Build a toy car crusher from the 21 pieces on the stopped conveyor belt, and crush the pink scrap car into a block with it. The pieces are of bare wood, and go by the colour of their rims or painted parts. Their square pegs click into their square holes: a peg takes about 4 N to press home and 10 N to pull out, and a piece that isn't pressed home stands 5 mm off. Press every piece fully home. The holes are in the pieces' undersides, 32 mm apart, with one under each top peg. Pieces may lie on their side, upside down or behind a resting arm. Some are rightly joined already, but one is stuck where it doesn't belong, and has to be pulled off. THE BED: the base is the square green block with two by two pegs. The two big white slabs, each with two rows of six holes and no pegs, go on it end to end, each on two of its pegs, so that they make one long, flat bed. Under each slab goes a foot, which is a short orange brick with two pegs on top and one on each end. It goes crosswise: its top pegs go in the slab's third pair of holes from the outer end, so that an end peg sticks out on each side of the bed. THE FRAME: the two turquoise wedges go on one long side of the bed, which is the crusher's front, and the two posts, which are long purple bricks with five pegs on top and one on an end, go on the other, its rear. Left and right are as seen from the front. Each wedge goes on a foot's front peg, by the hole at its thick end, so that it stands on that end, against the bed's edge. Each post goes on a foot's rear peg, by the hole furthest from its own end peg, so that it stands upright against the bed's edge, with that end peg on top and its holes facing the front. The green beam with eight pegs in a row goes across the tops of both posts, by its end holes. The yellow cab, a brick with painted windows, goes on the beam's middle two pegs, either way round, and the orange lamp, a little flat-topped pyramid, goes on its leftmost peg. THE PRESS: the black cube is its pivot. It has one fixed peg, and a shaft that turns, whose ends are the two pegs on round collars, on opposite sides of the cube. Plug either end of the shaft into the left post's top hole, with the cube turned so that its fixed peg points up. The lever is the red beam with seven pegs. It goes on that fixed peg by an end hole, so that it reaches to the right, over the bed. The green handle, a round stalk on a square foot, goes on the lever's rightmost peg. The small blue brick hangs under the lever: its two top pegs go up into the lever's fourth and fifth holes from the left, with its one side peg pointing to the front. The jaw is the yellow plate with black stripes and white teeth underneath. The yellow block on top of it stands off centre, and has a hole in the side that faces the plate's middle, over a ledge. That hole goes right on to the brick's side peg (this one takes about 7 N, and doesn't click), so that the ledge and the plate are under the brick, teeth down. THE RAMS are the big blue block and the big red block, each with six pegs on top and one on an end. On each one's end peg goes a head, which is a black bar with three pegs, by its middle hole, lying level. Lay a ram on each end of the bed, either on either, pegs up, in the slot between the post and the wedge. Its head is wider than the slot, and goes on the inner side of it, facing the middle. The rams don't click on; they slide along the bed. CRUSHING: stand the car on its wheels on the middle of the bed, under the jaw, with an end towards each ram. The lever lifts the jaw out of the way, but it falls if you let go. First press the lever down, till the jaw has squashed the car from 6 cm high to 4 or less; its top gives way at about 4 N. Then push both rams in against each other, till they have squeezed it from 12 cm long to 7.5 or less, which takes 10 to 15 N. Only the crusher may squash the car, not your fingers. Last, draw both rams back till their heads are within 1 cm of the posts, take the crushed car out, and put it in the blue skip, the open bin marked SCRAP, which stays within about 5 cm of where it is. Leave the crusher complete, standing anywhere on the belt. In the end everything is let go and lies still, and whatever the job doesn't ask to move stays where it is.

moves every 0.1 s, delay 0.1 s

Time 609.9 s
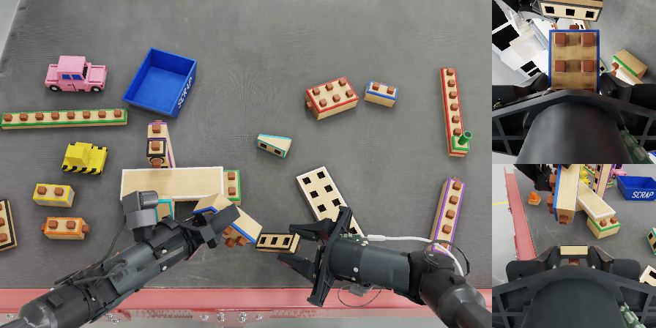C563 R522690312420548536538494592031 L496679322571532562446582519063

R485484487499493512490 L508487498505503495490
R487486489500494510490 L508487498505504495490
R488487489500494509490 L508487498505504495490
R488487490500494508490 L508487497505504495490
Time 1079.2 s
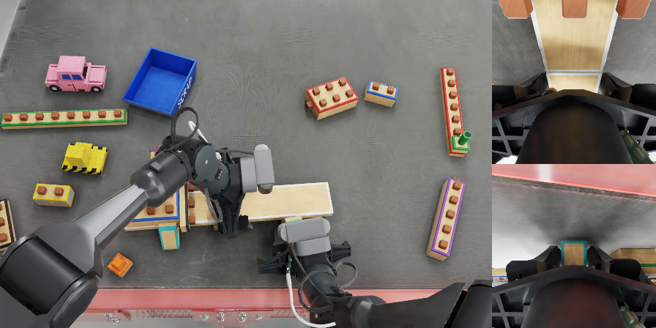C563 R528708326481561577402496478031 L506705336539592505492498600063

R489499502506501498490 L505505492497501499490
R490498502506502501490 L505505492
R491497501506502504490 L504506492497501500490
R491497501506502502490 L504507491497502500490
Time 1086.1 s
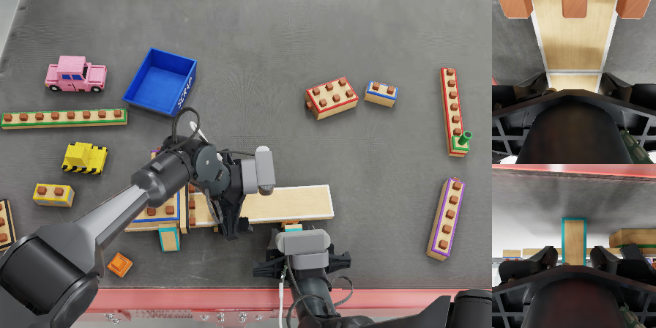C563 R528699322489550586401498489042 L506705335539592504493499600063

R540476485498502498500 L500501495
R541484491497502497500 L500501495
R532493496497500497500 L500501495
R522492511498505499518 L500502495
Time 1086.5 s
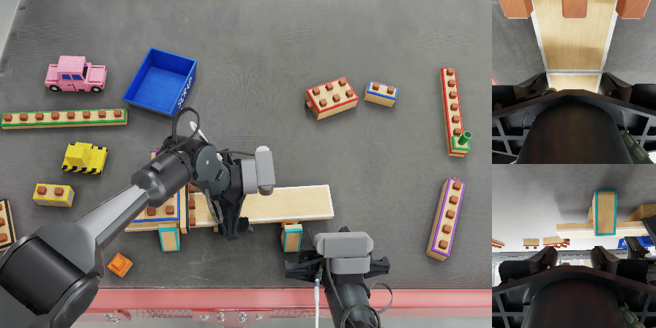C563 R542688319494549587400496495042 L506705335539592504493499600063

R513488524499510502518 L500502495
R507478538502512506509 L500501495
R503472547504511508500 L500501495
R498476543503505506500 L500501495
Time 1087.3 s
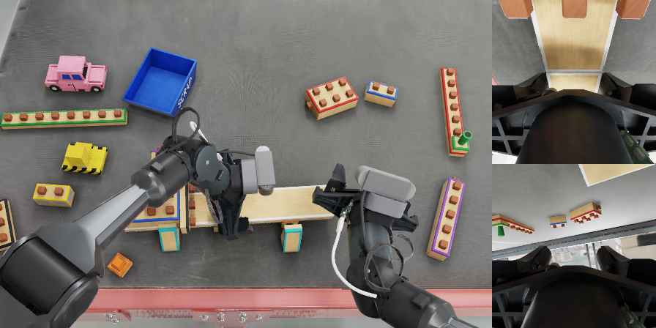C563 R555672339514542590404483523060 L506705335539592504493499600063

R499466548508496506500 L500501495
R503459551509495506500 L500501495
R505456552509493506500 L500501495
R507456550508490504500 L500502495
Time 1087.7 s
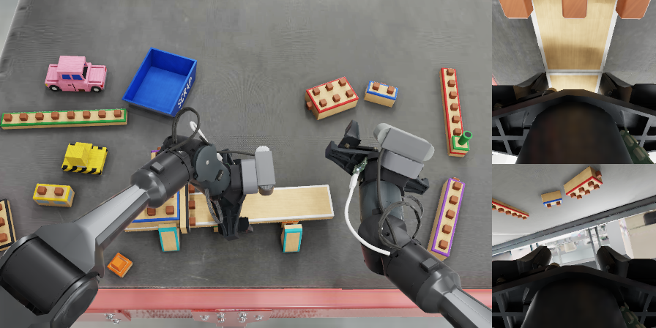C563 R560660353515534593407473525060 L506705335539592504493499600063

R508456549508487503500 L500501495
R510460545505484501500 L500501495
R512464541501482499500 L500501495
R514478531495481498500 L500501495
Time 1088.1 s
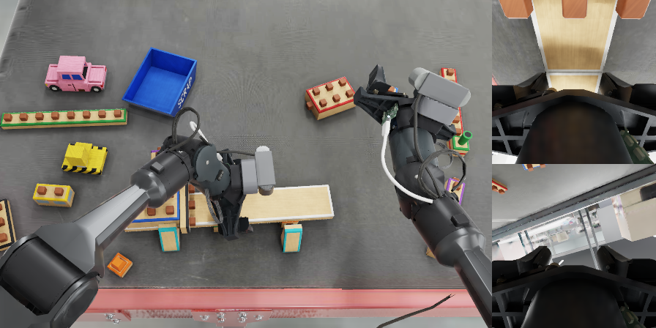C563 R568644371507524597406469514060 L506705335539592504493499600063

R515489523490482498500 L500501495
R515506510484483498500 L500501495
R515517501480486499500 L500501495
R516526492477489500500 L500501495
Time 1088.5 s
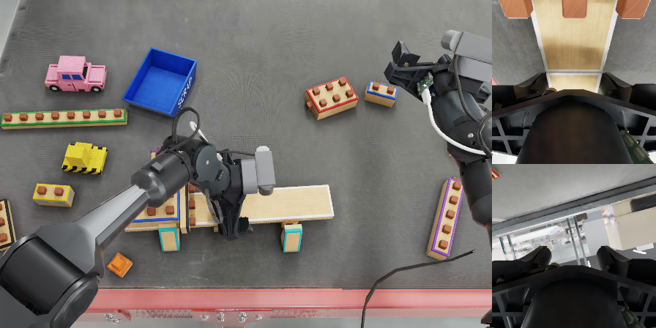C563 R576643378495534594403475504060 L506705335539592504493499600063

R516529486477492502500 L500501495
R508519488484495504500 L500502495
R506519486485497505500 L500501495
R507521483483499505500 L500501495
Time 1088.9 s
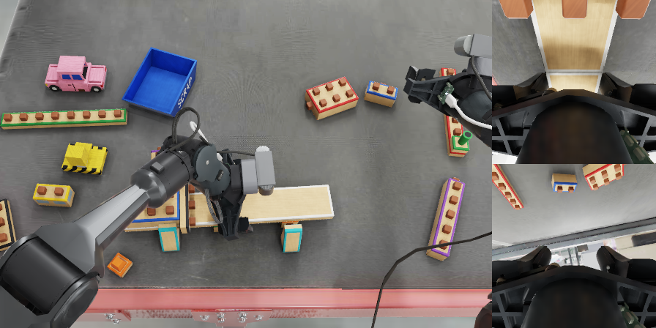C563 R584654374491557582402481503060 L506705335539592504493499600063

R505516485486499505500 L500501495
R506519482485500506500 L500502495
R506522479483501506500 L500501495
R504519481485501507500 L500501495
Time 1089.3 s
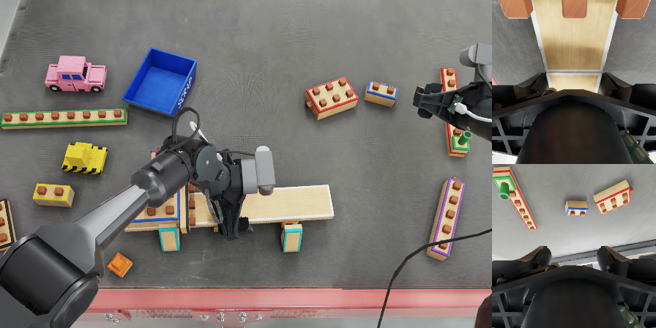C563 R589661369493569572402483506060 L506705335539592504493499600063

R504521477484502507500 L500501495
R504522474483503507500 L500501495
R502519477484503507500 L500501495
R501521474483504507500 L500502495
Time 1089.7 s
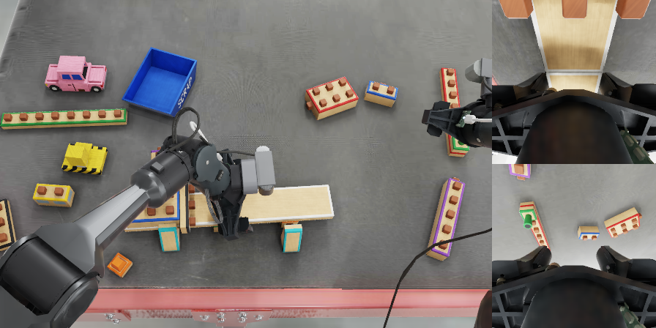C563 R595669361495581559402485513060 L506705335539592504493499600063

R501523470481504508500 L500502495
R499521472483504508500 L500501495
R497519474485504507500 L500501495
R495518476486504507500 L500501495
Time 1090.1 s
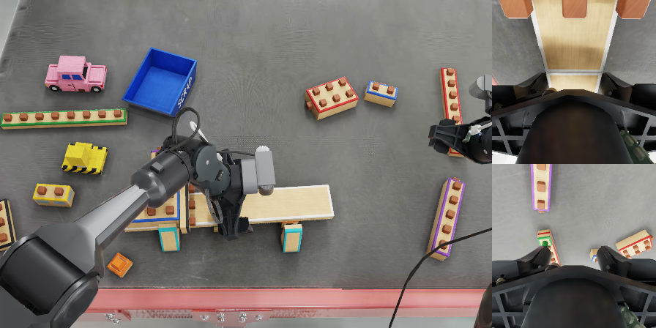C563 R599676353498590543403488520060 L506705335539592504493499600063

R495520474485504507500 L500502495
R495523472483504507500 L500501495
R495528466480505508500 L500501495
R494532461478506508500 L500501495
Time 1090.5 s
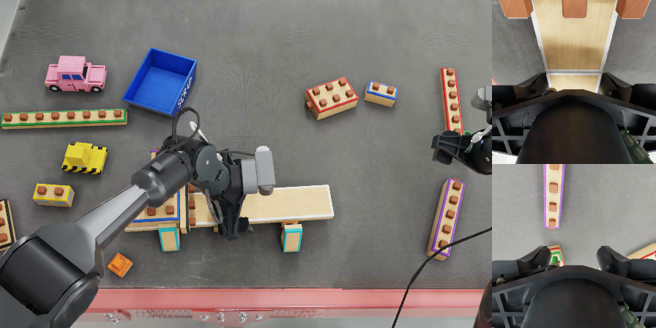C563 R601681348499594534404490525060 L506705335539592504493499600063

R493528463480506508500 L500501495
R491527463480506507500 L500501495
R490525465481505507500 L500501495
R488524466481505507500 L500501495
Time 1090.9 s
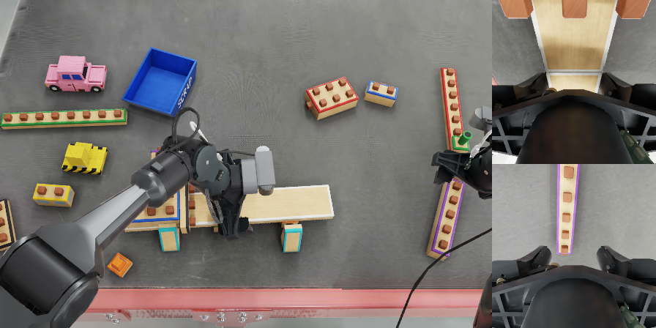C563 R603689339501598518405495532060 L506705335539592504493499600063

R487519471484504507500 L500502495
R486517473485504507500 L500501495
R485515475486503507500 L500501495
R484514475487503507500 L500501495
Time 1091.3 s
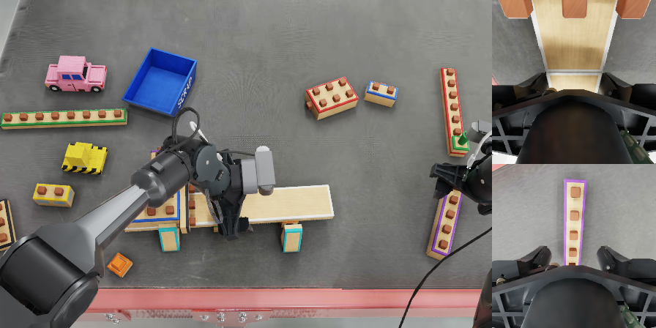C563 R604694334501600508407498536060 L506705335539592504493499600063

R484513476487502507500 L500502495
R485512477487502507500 L500501495
R485511477488502507500 L500501495
R484511476487502507500 L500501495
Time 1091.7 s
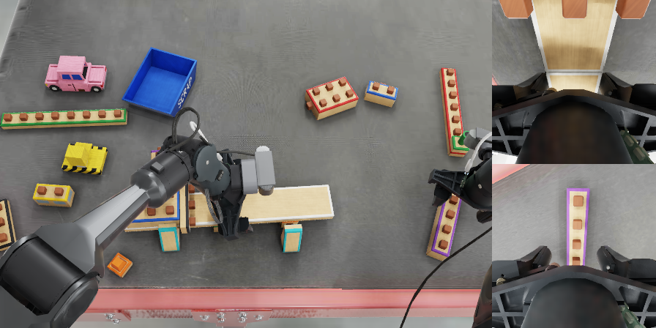C563 R604697332501600504407500538060 L506705335539592504493499600063

R484510477488502507500 L500501495
R484508479489502507500 L500501495
R485506481490502507500 L500501495
R485504482490501506500 L500502495
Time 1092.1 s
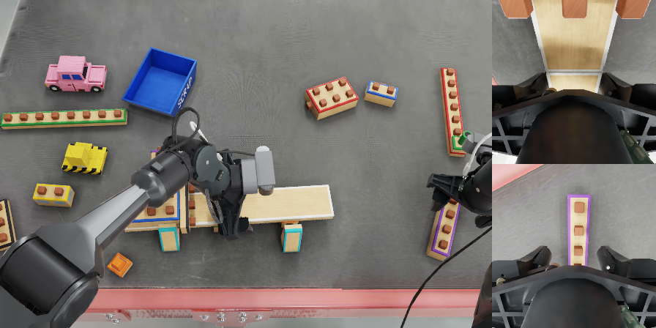C563 R604698330501600502408500539060 L506705335539592504493499600063

R485504482490501506500 L500501495
R485504482491501506500 L500501495
R485504483491501507500 L500501495
R485503483491501507500 L500502495
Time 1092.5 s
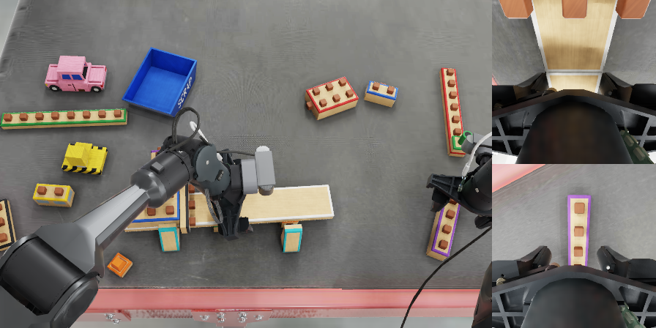C563 R604699330502600501408501539060 L506705335539592504493499600063

R485503483491501507500 L500501495
R485503483491501507500 L500501495
R485503483491501507500 L500501495
R485503483491501507500 L500501495
R485503484491501507500 L500502495
R485503484491501506500 L500501495
R486502485492501506500 L500501495
R487502486493501506500 L500501495
R488502486493501506500 L500502495
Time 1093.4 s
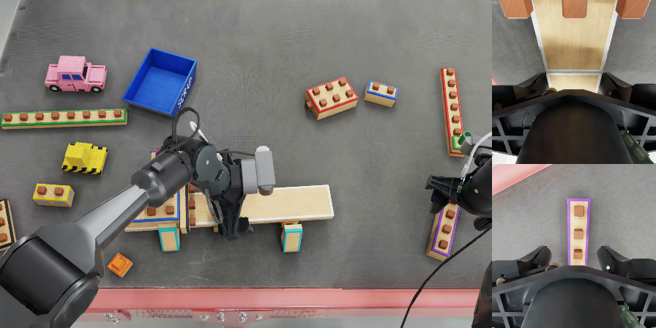C563 R603699329501600499408501539060 L506705335539592504493499600063

R488501486493501505500 L500502495
R487501487493501505500 L500501495
R487502487493501506500 L500501495
R488502486493501506500 L500502495
R488501486493501505500 L500501495
R488502486493501505500 L500501495
R487502486493501506500 L500501495
R488501486493501506500 L500501495
R488502486493501505500 L500501495
R487502486493501505500 L500501495
R487501486493502506500 L500501495
R488501486493501506500 L500502495
R488501486493501505500 L500501495
R488501487493501505500 L500501495
R488501487493501505500 L500501495
R488501487493501505500 L500501495
R488501487493501505500 L500501495
R488501487493501505500 L500502495
R489501486493501505500 L500502495
R489501486493501505500 L500501495
R490501488494501505500 L500501495
R491501490495501505500 L500501495
R491501490495501504500 L500502495
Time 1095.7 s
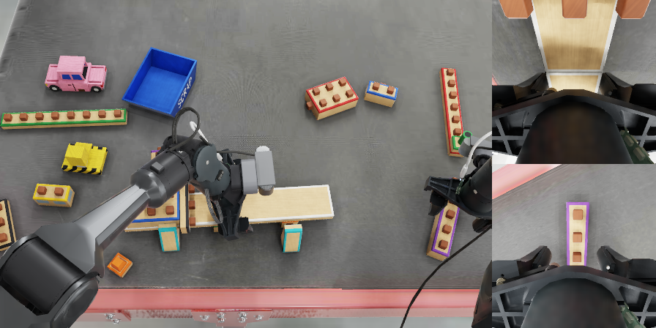C563 R603699329500600498408501539060 L506705335539592504493499600063

R491501490495501504500 L500502495
R491501490495501504500 L500501495
R491501490495501504500 L500501495
R491501490495501504500 L500501495
R491501490495501504500 L500502495
R491501490495501504500 L500502495
R491501490495501504500 L500501495
R493501491496501504500 L500501495
R495501494497500503500 L500502495
R497501496 L500502495
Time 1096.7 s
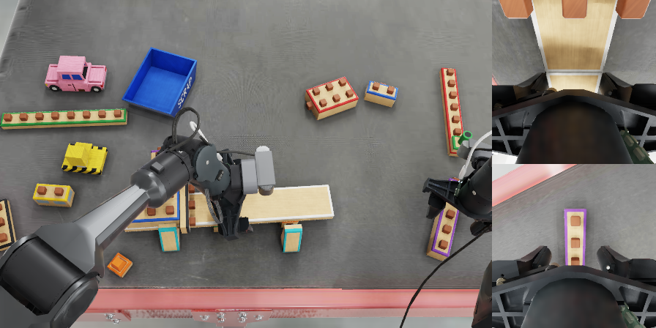C563 R601699327498600495408500540060 L506705335539592504493499600063

R498501497 L500501495
R498501498 L500501495
R498501498 L500502495
R498501498 L500501495
R499501498 L500501495
R499501497 L500502495
R499501498 L500502495
R499501498 L500501495
R498507496498500501500 L500501495
R497514494497499502500 L500501495
R497519495498499502500 L500501495
